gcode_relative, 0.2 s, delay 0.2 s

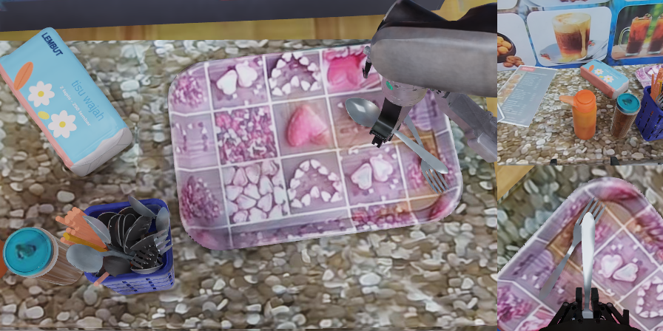R 387 -244 57, -11 -4 -99, -53 85 2, 11. L 259 442 258, 76 -28 -58, -36 -93 -2, 69. Camera 178 53 959, 25 -9 -97, -35 -94 0

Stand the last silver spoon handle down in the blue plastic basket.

T1 G91 G1 X15.2 Y49.8 Z26.5 A11.3 B-5.2 C1.0 S0.0
